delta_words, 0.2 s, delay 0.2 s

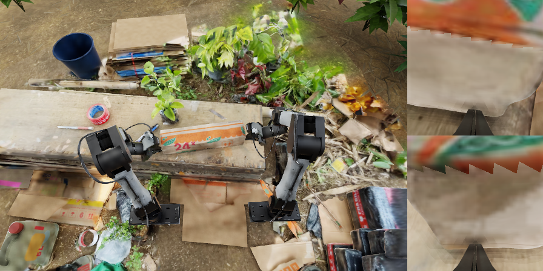R 196 917 467, -81 59 1, -7 -11 99, 0. L -213 919 410, 79 57 22, 29 -3 -96, 0. Camera 951, -1 88 47, 100 1 0

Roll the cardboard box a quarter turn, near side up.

R left 11 up 44 near 18 tipnear 30 cw 25 tipleft 1 L right 19 up 47 near 24 tipnear 30 ccw 25 tipright 9
